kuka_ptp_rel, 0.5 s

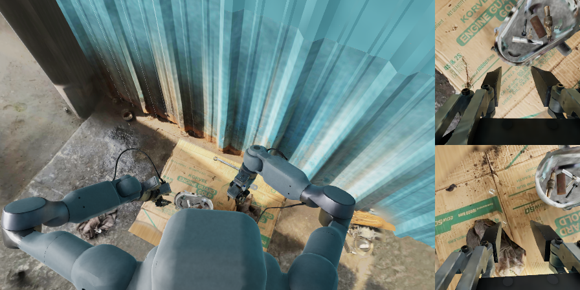R joints -8 63 -55 69 -6 17 -74, 382 -64 161, -34 24 -91, 57 82 0, 39. L joints 8 -25 71 -96 -45 23 17, 379 226 155, 19 -38 -91, -89 -46 1, 39. Camera -16 -6 1479, 46 2 -89, 7 -100 1

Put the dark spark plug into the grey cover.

R: GRIP(39.6)
L: PTP_REL {A1 -1.56, A2 3.19, A3 0.15, A4 1.28, A5 1.42, A6 -2.53, A7 4.03}
L: GRIP(40.3)
